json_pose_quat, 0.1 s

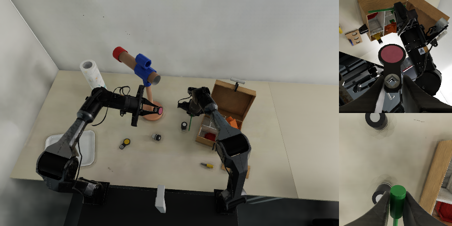R 394 -134 138, 14 6 -99, -11 -99 -7, 15. L 299 45 324, 12 -86 -50, 87 -15 47, 19. Camera -97 -41 1021, 48 2 -88, 6 -100 1
{"right": {"position": [0.394, -0.134, 0.138], "rotation": [0.032, -0.996, 0.058, -0.067], "gripper": 0.015}, "left": {"position": [0.299, 0.045, 0.324], "rotation": [0.456, 0.730, 0.465, -0.207], "gripper": 0.019}}

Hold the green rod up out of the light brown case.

{"right": {"position": [0.398, -0.108, 0.136], "rotation": [0.073, -0.981, 0.161, -0.075], "gripper": 0.000}, "left": {"position": [0.299, 0.044, 0.324], "gripper": 0.000}}
